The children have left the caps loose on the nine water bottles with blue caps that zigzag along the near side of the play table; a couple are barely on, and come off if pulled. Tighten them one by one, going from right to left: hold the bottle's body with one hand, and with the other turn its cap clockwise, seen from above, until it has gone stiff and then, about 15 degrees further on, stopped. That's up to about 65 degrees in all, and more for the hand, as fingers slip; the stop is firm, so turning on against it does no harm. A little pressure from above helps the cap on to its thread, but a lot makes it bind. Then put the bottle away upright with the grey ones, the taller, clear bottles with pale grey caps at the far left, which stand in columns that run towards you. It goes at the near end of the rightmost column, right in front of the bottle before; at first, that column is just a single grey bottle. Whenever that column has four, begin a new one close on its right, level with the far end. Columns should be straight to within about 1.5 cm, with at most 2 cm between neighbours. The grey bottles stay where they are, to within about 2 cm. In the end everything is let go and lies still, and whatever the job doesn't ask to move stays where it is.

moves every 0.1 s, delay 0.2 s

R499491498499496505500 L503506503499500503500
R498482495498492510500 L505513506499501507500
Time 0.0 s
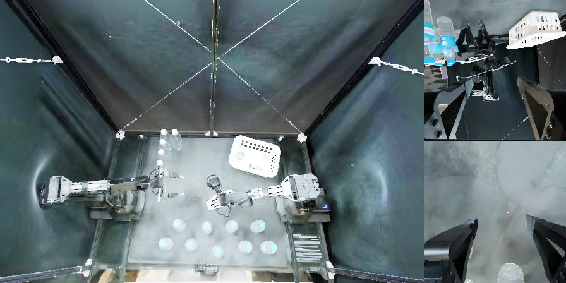C564 R513802307473595514587518547063 L476760319596528504500486599063

R497470493497489516500 L508517512498502511500
R497475496498493512500 L508509513500501508500
R497473496498493513500 L509511516501502511500
R498470494498490516500 L510510517500503515500
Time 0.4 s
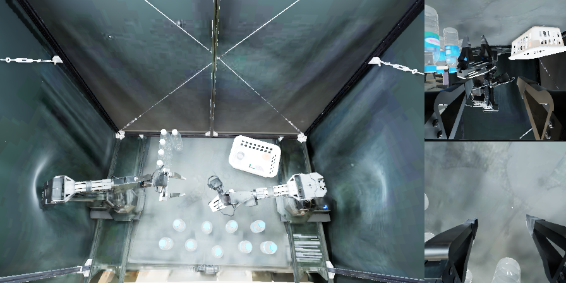C564 R513797304461592507578528556063 L478768321592539501502492600063

R498464492497488519500 L509509521499502518500
R500464489497489520500 L507504520501502519500
R501466487498490521500 L505500517501503519500
R501466484499490522500 L504495514502502519500
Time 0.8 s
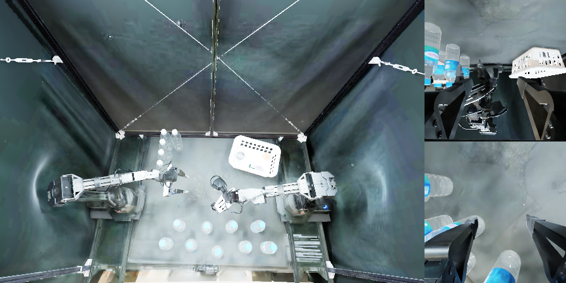C564 R514788300445583497562543566063 L480774325581559495505501600063

R503468481499490521500 L504491512502500519500
R505469476500491521500 L504487507503500519500
R508470473500492521500 L505485502503500519500
R511471469501492521500 L506483497503500518500
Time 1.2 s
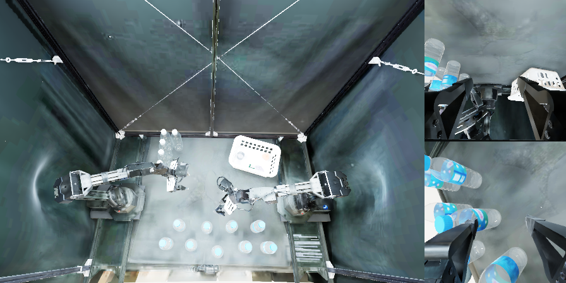C564 R516778295427568488540556573063 L480775328562578493504505600063

R513473469502494520500 L506481495503499518500
R515475469503495518500 L506480492503498518500
R518477470504496517500 L506479490503498518500
R520479471504497515500 L505479488503498517500
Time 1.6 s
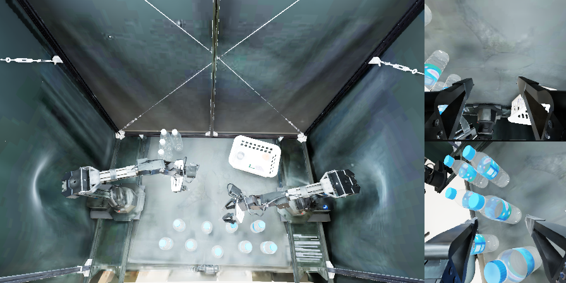C564 R521770283415549482518560578063 L481773325539592495501506600063

R522481472503499513500 L505480487503497516500
R525484473502500511500 L505481489503497512500
R526487474503500510500 L505482491502498510500
R529490476504500509500 L504484493502498507500
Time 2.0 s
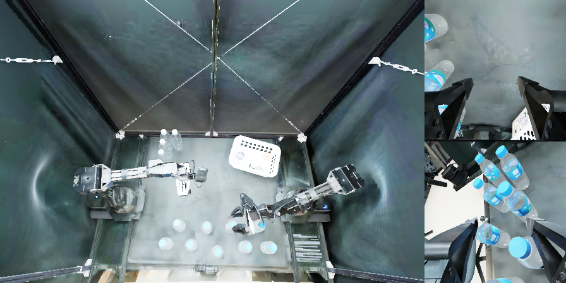C564 R529763273408535480504557582063 L481769319516599497496504600063

R531493478505500508500 L503485494502498505500
R533495480506500507500 L504486494502499504500
R534497481506500506500 L504487495502499504500
R535499484506500506500 L504486495502499503500
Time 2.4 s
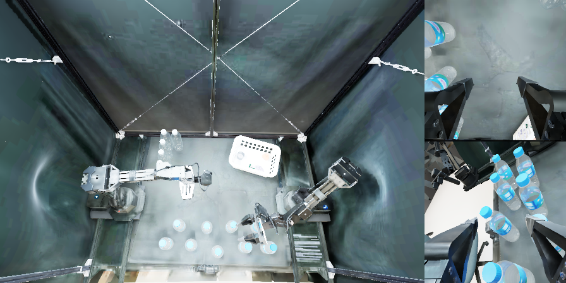C564 R541760264405526481496552586063 L481768317504600499493502600063

R536502485507500505500 L503486495501499503500
R537503487507500505500 L503487498
R538505489507500505500 L503489500
R538508490508500505500 L504489502501500496500
